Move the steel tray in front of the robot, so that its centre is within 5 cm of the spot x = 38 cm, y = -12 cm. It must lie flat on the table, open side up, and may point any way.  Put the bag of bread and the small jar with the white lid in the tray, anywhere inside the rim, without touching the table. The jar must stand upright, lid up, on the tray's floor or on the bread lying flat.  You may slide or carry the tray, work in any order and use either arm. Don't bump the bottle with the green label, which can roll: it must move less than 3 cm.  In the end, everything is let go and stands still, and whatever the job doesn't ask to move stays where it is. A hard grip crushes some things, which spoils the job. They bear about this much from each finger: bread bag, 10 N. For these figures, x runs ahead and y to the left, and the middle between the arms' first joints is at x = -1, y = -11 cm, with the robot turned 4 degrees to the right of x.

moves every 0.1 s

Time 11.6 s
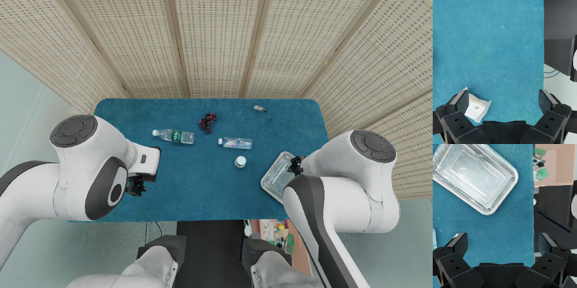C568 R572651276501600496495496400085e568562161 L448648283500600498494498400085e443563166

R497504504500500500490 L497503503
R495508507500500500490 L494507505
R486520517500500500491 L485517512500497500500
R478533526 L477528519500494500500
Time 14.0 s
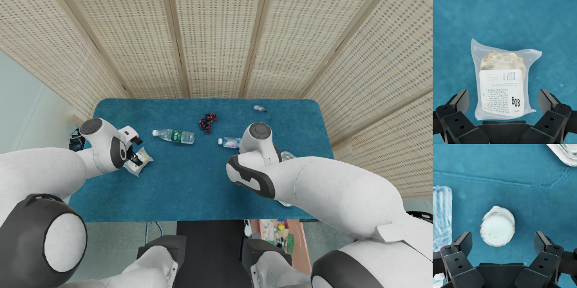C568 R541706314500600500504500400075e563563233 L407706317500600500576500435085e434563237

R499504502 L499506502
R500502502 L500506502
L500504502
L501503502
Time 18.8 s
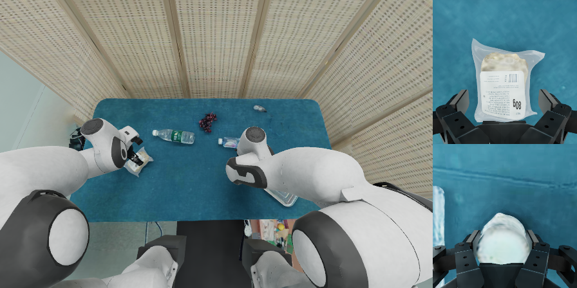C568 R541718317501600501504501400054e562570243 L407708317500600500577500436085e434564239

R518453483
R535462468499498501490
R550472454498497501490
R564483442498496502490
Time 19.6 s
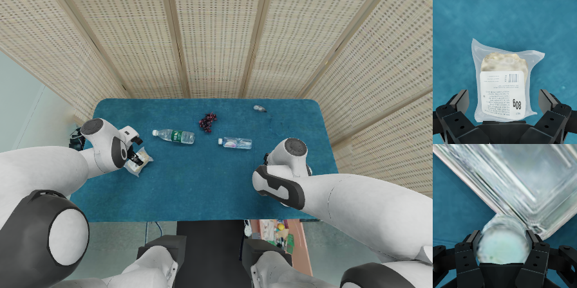C568 R573709298502600499509499400054e570560225 L407708317500600500577500436085e434564239

R554495449501496502490
R542494458502497502490
R534494465502498502490
R522494473
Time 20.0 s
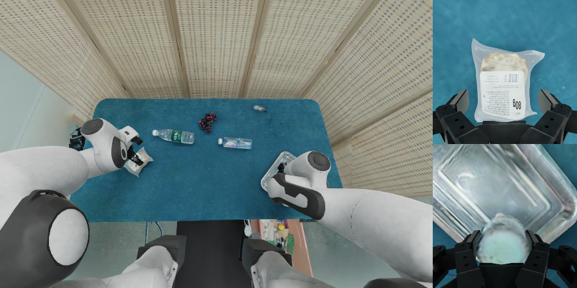C568 R588710288501600499511499401054e573558219 L407708317500600500577500436085e434564239

R514494479
R506493485
R501493489
R500493491
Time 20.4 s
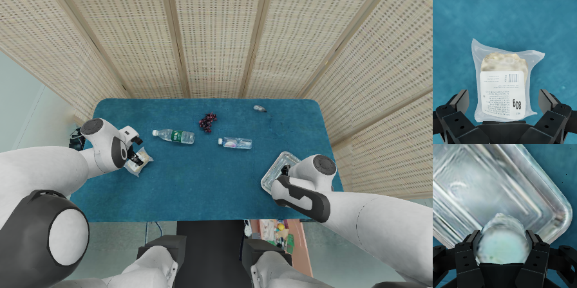C568 R590710286501600499512499401054e574558218 L407708317500600500577500436085e434564239

R499493491
R499493491
R499493491
R499494492
R500495494
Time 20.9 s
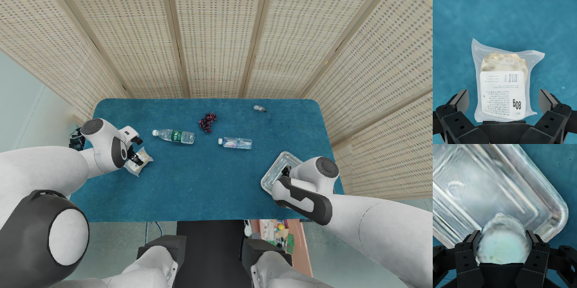C568 R590709284500600500512500401054e574557216 L407708317500600500577500436085e434564239

R499497497
hold
R498501501
R499502502
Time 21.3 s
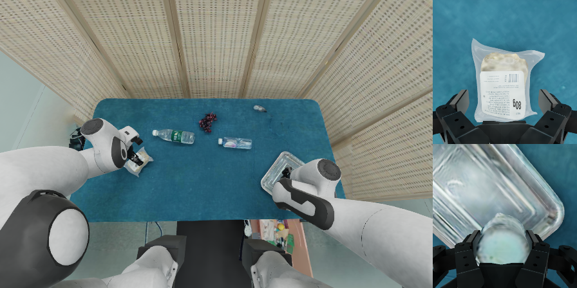C568 R590707283500600501512501401054e573556213 L407708317500600500577500436085e434564239

R500502502
R501502501
R501502501
R501502501
R501502501
R501502501
R500502501
R500502501
R500502501
R500502501
R500502501
R500502502
R500502502
R500502502
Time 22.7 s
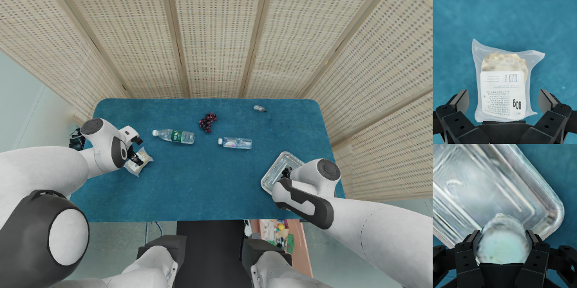C568 R590708283500600500512500401054e573556214 L407708317500600500577500436085e434564239

R500501502
hold
hold
hold
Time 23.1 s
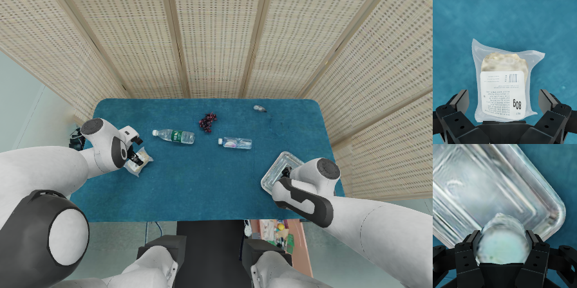C568 R590708284500600500512500401054e574557215 L407708317500600500577500436085e434564239

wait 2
R500504500
R500508500
R499518499
R499526499
R499529499
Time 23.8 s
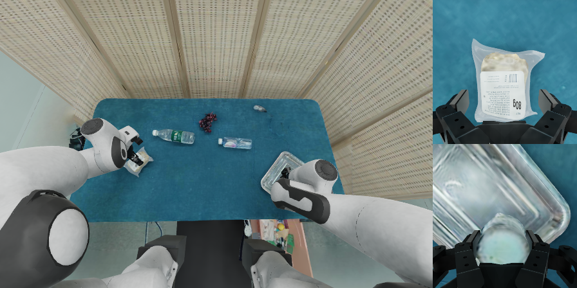C568 R590712284500600501512501401054e574558219 L407708317500600500577500436085e434564239

R499529499
R499523500
R499518502
R499510502
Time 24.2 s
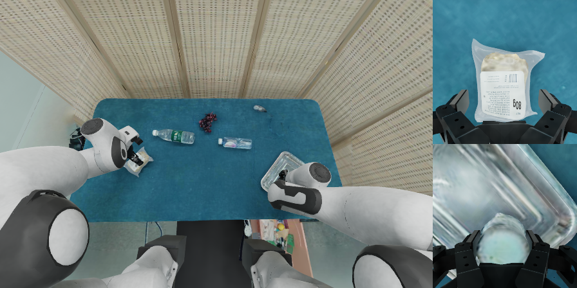C568 R590719283500600500511500401054e576561227 L407708317500600500577500436085e434564239

R499505502
R500501502
hold
R500499501500499500521
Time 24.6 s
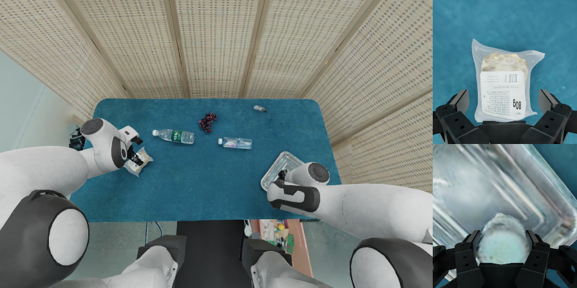C568 R590720283500600500511500401054e576562229 L407708317500600500577500436085e434564239

R500499501500499500521
R500499501500499500521
R500500500500499500514
R499495500
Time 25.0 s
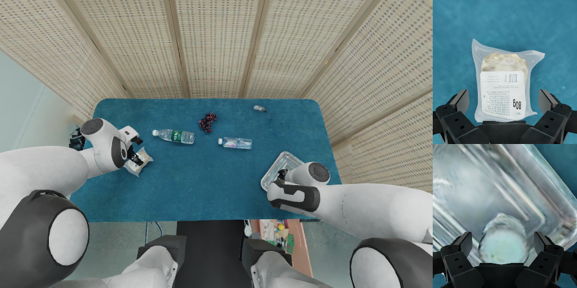C568 R590720284500600500512500401075e576562229 L407708317500600500577500436085e434564239

R499490499
R499480499
R499470499
R501458500
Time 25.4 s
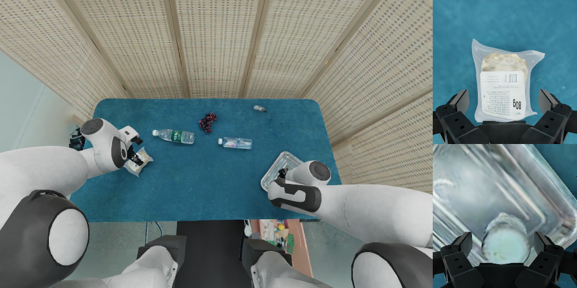C568 R590718284500600500512500401075e576561226 L407708317500600500577500436085e434564239

R503449501500501500500
R512451510499508501500
R521456517497515502500
R533471530493527504465
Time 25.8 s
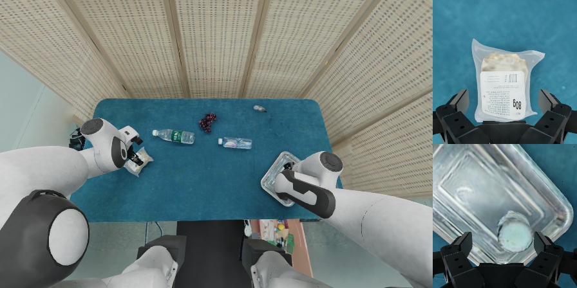C568 R593706289498600498505499400074e575558218 L407708317500600500577500436085e434564239

R543485540490536505465
R550499548487541505467
R554512553484543504483
R553521552483542503500
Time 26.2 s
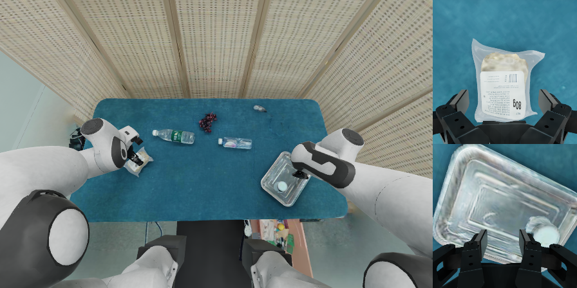C568 R604701302490599491467488406040e578561226 L407708317500600500577500436085e434564239

R550525551482540502500
R543522543485531501500
R537517537489523500500
R529509526493514500500
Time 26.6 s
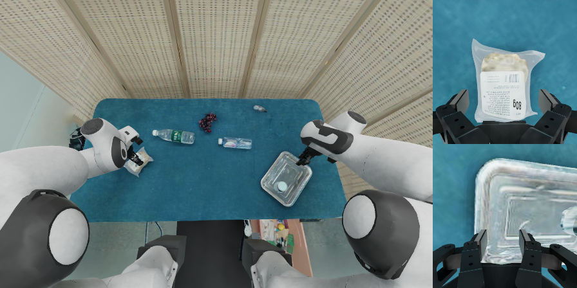C568 R615708316484597483442477422040e584571243 L407708317500600500577500436085e434564239

R522503516495509499500
R515497506496506499500
R511495500497505499500
R508494497498504499500
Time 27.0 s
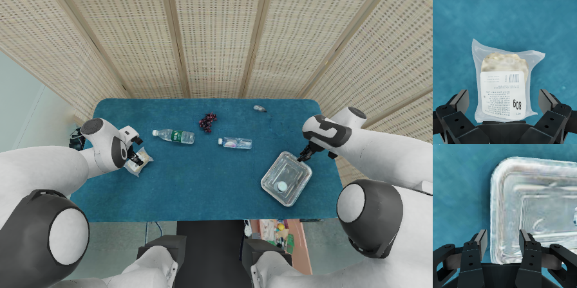C568 R618709320483597482440475424040e586575247 L407708317500600500577500436085e434564239

R508494496498504499500
R508495495498503499500
R508495495498503499500
R507495496498503499500
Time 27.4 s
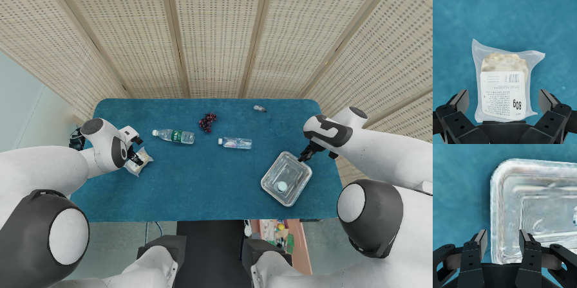C568 R619709319483597481438475425040e586575247 L407708317500600500577500436085e434564239

R505496497
R503497498
R501498498
R500498498
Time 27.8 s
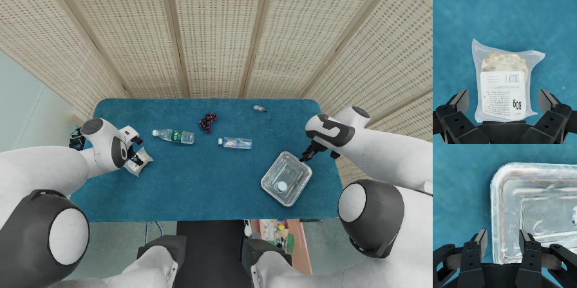C568 R620708319483597481437474427040e587575247 L407708317500600500577500436085e434564239

R500499498
R500499498
hold
hold
hold
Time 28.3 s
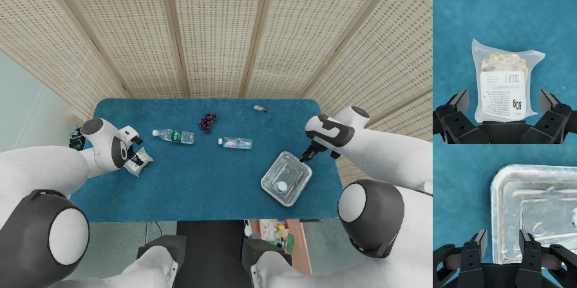C568 R620708319483597480437474427040e587575247 L407708317500600500577500436085e434564239

R499499499
R499499499
R498499500
R498499500
R498499500
R498499499
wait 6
